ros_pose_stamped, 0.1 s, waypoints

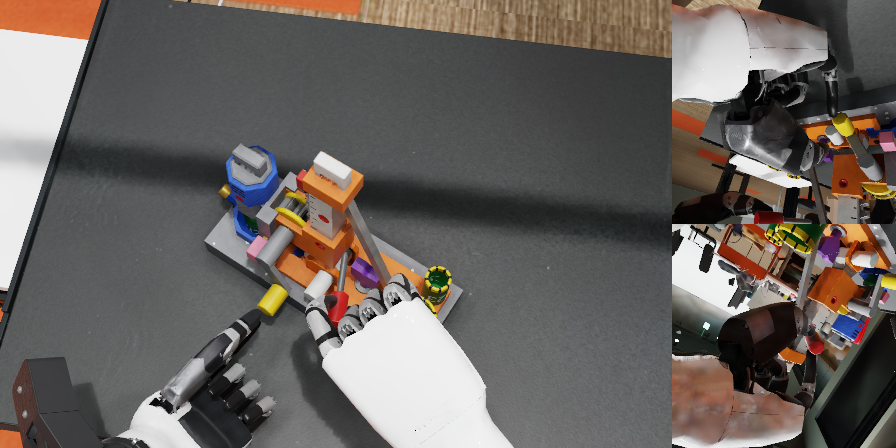R 291 -6 161, 72 44 -54, 14 67 73, 13, tips 10 89 181, 0 118 180, -11 82 116, -28 85 117, -46 87 119. L 293 67 82, 89 -45 1, -7 -12 99, 32, tips 6 -79 184, -4 -128 181, -16 -84 118, -33 -83 117, -51 -87 118. Camera 93 -33 765, 40 6 -91, 14 -99 0
right_pose: {position: {x: 0.2915, y: -0.0063, z: 0.1609}, orientation: {x: 0.219, y: 0.848, z: 0.345, w: 0.337}}
right_gripper: {position: 0.0134}
right_thumb: {thumb_x: 0.0104, thumb_y: 0.0890, thumb_z: 0.1809}
right_index: {index_x: -0.0002, index_y: 0.1180, index_z: 0.1800}
right_middle: {middle_x: -0.0107, middle_y: 0.0822, middle_z: 0.1162}
right_ring: {ring_x: -0.0281, ring_y: 0.0846, ring_z: 0.1169}
right_little: {little_x: -0.0460, little_y: 0.0869, little_z: 0.1188}
left_pose: {position: {x: 0.2931, y: 0.0674, z: 0.0822}, orientation: {x: 0.625, y: 0.324, z: 0.415, w: 0.577}}
left_gripper: {position: 0.0318}
left_thumb: {thumb_x: 0.0058, thumb_y: -0.0792, thumb_z: 0.1843}
left_index: {index_x: -0.0041, index_y: -0.1284, index_z: 0.1810}
left_middle: {middle_x: -0.0157, middle_y: -0.0835, middle_z: 0.1181}
left_ring: {ring_x: -0.0330, ring_y: -0.0831, ring_z: 0.1166}
left_little: {little_x: -0.0508, little_y: -0.0867, little_z: 0.1177}

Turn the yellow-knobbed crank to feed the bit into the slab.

right_pose: {position: {x: 0.2914, y: -0.0058, z: 0.1608}, orientation: {x: 0.217, y: 0.849, z: 0.346, w: 0.336}}
right_gripper: {position: 0.0000}
right_thumb: {thumb_x: 0.0104, thumb_y: 0.0882, thumb_z: 0.1812}
left_pose: {position: {x: 0.2913, y: 0.0733, z: 0.0785}, orientation: {x: 0.626, y: 0.332, z: 0.419, w: 0.568}}
left_gripper: {position: 0.0380}
left_thumb: {thumb_x: 0.0058, thumb_y: -0.0796, thumb_z: 0.1842}
left_index: {index_x: -0.0041, index_y: -0.1281, index_z: 0.1809}
left_middle: {middle_x: -0.0156, middle_y: -0.0836, middle_z: 0.1179}
